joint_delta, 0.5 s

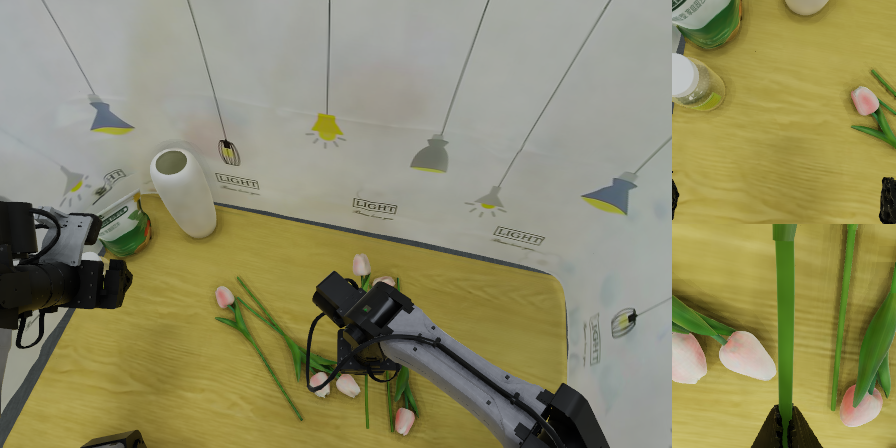R joints 50 100 79 -72 -1 46, 192 -74 111, -5 -3 -100, 6 -100 2, 5. L joints 15 69 82 -76 7 12, 257 359 270, 46 0 -89, 1 -100 1, 94. Camera 25 -14 895, 50 1 -87, 7 -100 2

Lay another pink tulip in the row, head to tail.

R384377328552499386495
